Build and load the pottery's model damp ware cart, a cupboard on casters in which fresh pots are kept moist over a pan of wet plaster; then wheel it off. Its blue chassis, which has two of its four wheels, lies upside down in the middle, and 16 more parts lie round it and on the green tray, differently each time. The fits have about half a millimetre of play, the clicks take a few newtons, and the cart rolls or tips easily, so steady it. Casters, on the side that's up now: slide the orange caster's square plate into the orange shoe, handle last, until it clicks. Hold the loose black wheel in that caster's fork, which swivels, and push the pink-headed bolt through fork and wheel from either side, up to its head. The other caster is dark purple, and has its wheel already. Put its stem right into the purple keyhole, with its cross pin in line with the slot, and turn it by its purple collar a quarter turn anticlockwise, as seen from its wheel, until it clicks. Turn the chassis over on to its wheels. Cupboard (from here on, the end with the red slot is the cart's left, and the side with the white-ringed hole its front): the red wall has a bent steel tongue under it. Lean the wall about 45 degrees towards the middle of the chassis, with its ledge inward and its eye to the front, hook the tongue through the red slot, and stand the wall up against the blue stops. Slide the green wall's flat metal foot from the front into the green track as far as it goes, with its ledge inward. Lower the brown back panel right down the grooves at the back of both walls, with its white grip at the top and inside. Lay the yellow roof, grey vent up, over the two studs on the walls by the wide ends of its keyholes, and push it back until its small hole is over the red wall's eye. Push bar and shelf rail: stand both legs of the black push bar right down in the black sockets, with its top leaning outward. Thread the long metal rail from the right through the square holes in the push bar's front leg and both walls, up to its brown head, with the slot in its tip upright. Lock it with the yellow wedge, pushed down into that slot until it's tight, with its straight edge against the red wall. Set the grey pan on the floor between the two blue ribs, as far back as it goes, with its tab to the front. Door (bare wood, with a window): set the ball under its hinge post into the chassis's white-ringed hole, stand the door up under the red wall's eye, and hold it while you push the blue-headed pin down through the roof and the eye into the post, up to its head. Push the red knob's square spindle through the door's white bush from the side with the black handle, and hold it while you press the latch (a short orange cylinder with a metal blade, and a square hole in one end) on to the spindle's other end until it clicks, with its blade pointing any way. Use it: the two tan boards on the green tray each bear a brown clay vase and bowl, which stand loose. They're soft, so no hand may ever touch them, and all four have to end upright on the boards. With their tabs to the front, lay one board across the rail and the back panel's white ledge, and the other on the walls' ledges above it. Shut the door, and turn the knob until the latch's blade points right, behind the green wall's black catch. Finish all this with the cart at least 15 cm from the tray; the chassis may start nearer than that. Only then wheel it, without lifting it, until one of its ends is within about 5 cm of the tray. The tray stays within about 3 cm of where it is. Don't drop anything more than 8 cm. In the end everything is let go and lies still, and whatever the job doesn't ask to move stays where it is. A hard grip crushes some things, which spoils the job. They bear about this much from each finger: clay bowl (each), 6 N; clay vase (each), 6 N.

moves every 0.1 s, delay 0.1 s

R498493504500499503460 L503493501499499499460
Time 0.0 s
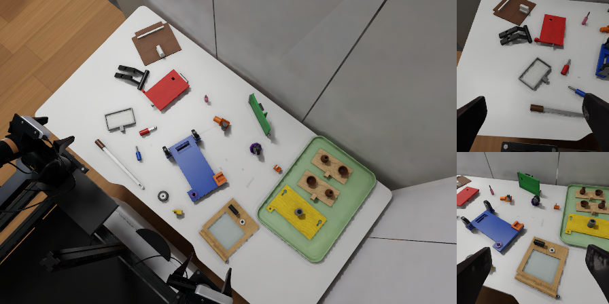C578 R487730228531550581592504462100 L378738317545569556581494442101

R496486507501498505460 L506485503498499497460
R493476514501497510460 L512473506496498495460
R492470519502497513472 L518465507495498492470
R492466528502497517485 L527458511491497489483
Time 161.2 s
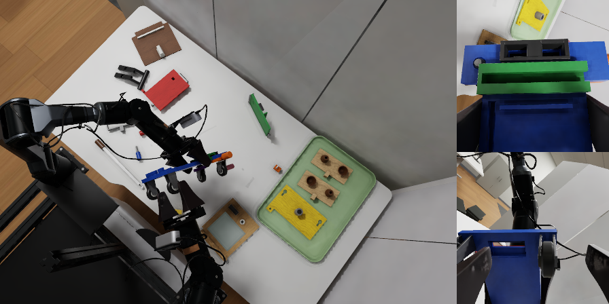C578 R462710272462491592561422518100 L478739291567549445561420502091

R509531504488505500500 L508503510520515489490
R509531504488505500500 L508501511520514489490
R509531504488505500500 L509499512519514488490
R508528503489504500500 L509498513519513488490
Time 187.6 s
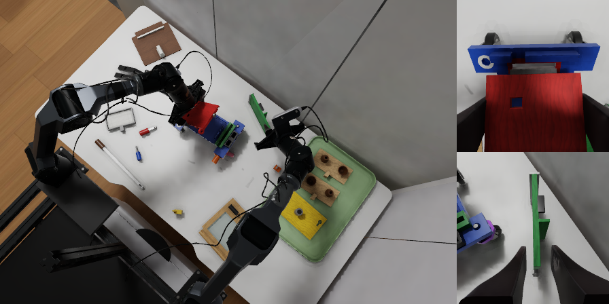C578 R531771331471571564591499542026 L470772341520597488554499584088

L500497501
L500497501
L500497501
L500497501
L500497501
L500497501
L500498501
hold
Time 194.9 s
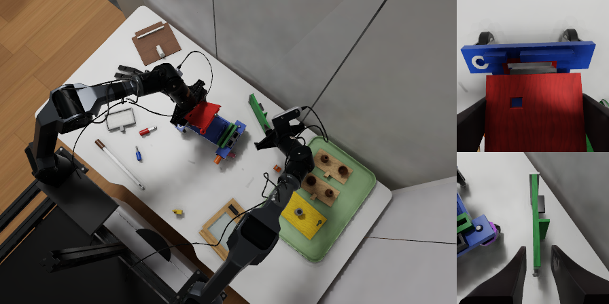C578 R531771331471571564591499542026 L472772342523597489554496584088

L498498497
L498498497
L498498497
L498498497
L498498497
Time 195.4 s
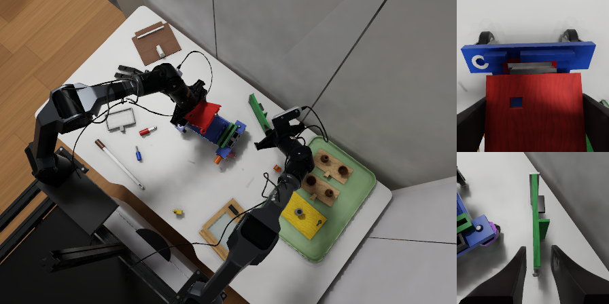C578 R531771331471571564591499542026 L472772342523597489554497584088

L499498497
L500498498
L502496500
L502495500
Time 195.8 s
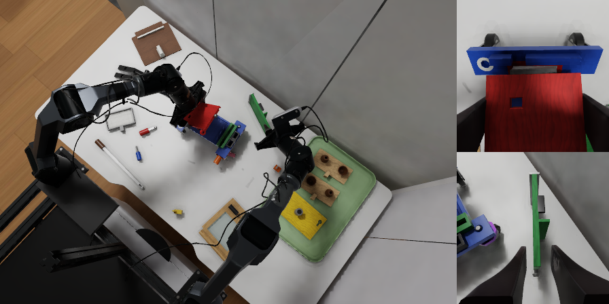C578 R531771331471571564591499542026 L471773341521597488553499585088

L502495501
L502495501
L502495500
L503495500
L503495501
L502495501
L502495500
L503495500
L502495501
L502495501
L502495500
L502495500
L502495501
L502495501
L502495500
L502495501
L502495501
L503497500502501497490
L503498500502501496490
L502501500502501497490
L501502500501500498490
L502500500
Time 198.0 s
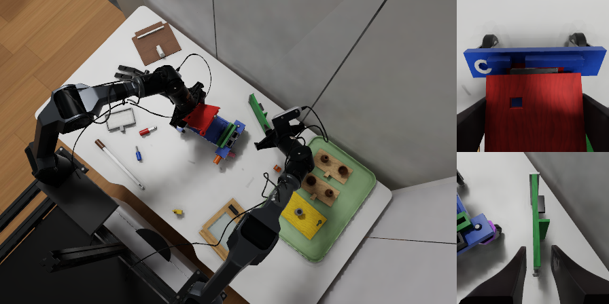C578 R531771331471571564591499542026 L471775340521597488553499585088

L502501500
L502502500
L502504500
L502503500
L502503500
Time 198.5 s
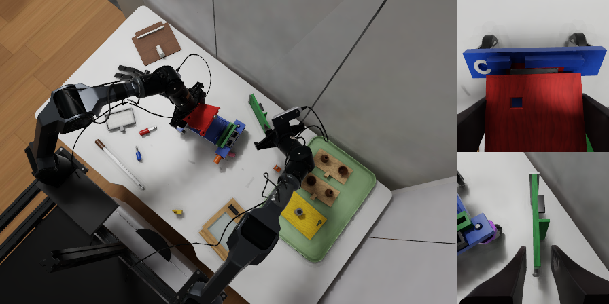C578 R531771331471571564591499542026 L471775340521597488553499585088

L501503500
L502503500
L502503500
L502503500
L502503500
L502503500
L501503500
L501503500
L500503501
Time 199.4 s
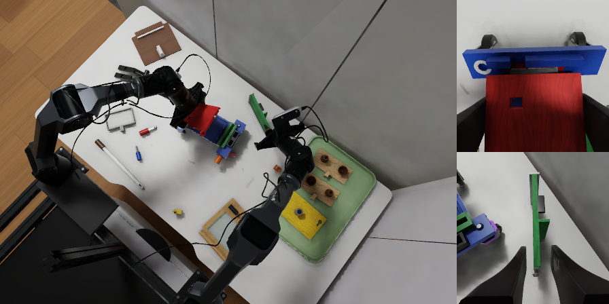C578 R531771331471571564591499542026 L471775340522597488552498585088

L500503501
L500503501
L500503501
L498505503496500494490
L497506504491500488490
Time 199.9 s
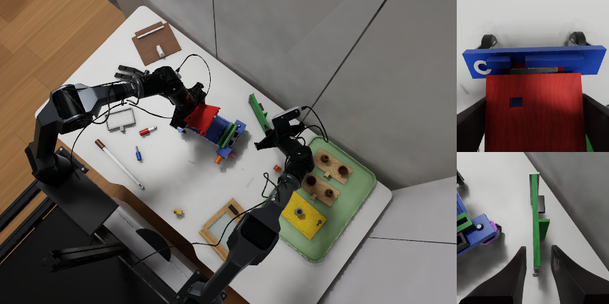C578 R531771331471571564591499542026 L471775340522597488553498585088

L495505505488500483490
L492504507487499481490
L492504507487500481490
L492504506488500480490
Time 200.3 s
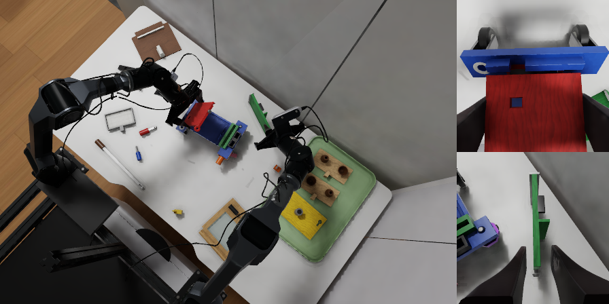C578 R531771331471571564591499542026 L471774340542587476552498585088

L492504506488500480490
L492504506488501480490
L492504505489502479490
L493504504490503479490
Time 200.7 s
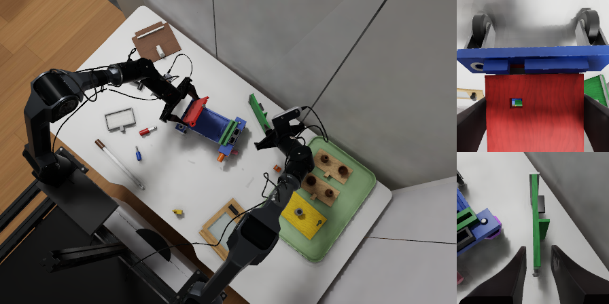C578 R531771331471571564591499542026 L469773342559573466549501587088

L493504504491503480490
L494505505493502482490
L495505505496501489490
L496505504498501495490
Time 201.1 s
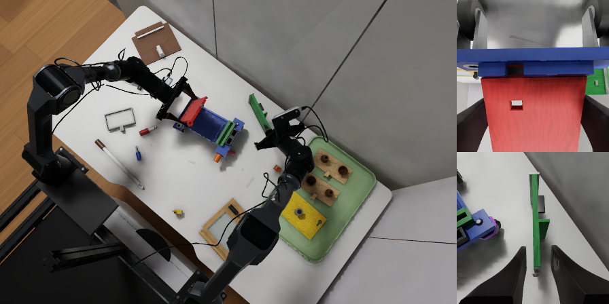C578 R531771331471571564591499542026 L468773342574551457550500586088

L498504503
L499502502502501500490
L499503502
L499503503
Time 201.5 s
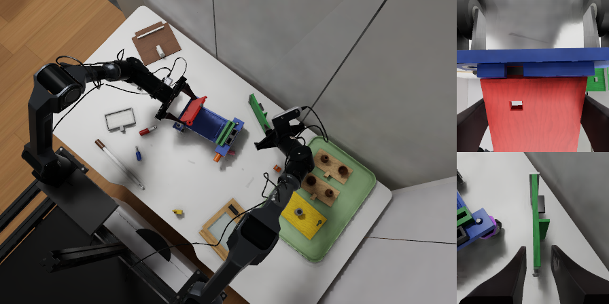C578 R531771331471571564591499542026 L468772342575549456550500586088

L498503504
L498503504
L498503504
L498503504
L499503503
L499503503
L499503502
L499502502
L499503502
L499503502
L499502502
L500502502503500502490
L501501501504500504490
L501500501503500503490
L502499501502500502490
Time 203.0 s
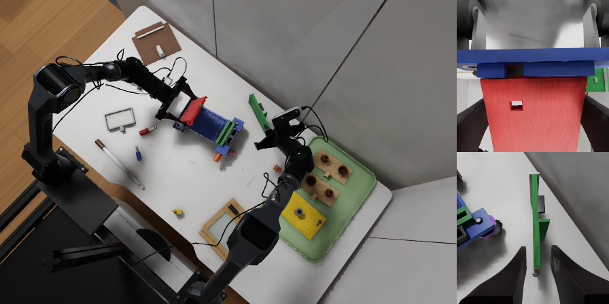C578 R531771331471571564591499542026 L467773342575550457550500586088

L503500500
L503499499
L503500499
L503500499
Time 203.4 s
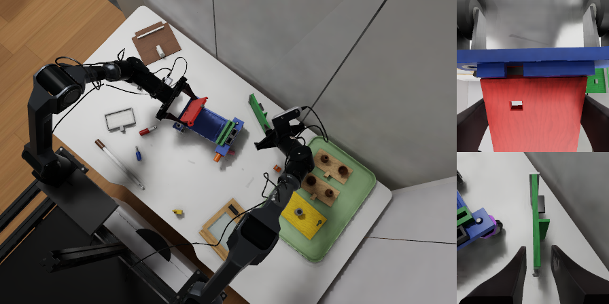C578 R531771331471571564591499542026 L468773342574551457550500586088

L502501499
L502501500500499501490
L502501501
L502501501
L502502502
L501501502
L502501503
L502502503
L502502503
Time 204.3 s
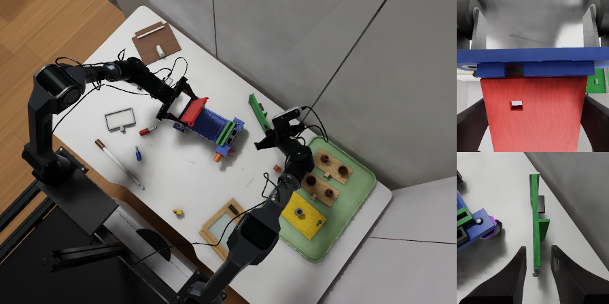C578 R531771331471571564591499542026 L468773342574551457550500586088

L502502504
L501502503
L501503503
L500503502
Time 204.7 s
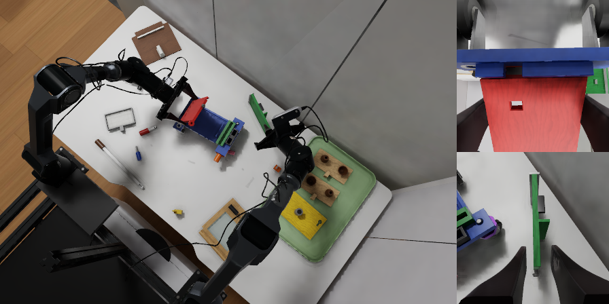C578 R531771331471571564591499542026 L468773342574551457550500587088

L500504502
L500504502
L499505501
L499505501
L500505501
L500505501
L500503501
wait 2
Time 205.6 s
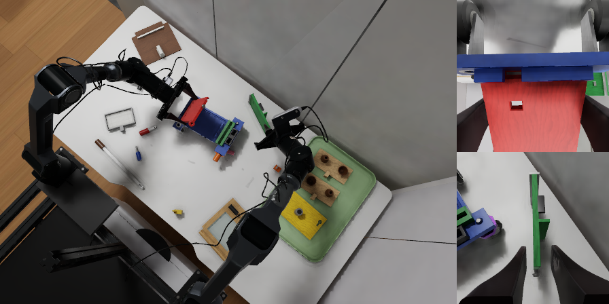C578 R531771331471571564591499542026 L468774343574552458550499587088

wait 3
R503499499500500497500
R506498499499501494500
R511496499498502490500
R515494498497503486500
R521490498497504482500
R525486498498505478500
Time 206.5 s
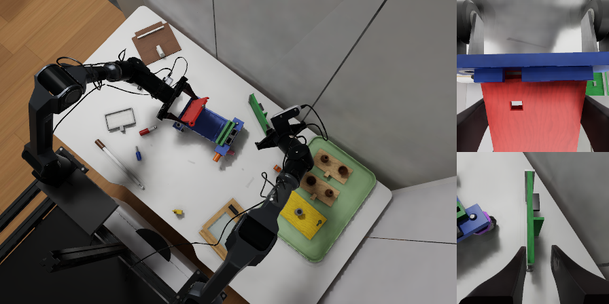C578 R534769331479575563591491541026 L468774343574552458550499587088

R528482499499506476474
R530480500500506475474
R530478501502506475488
R531476501503506474500
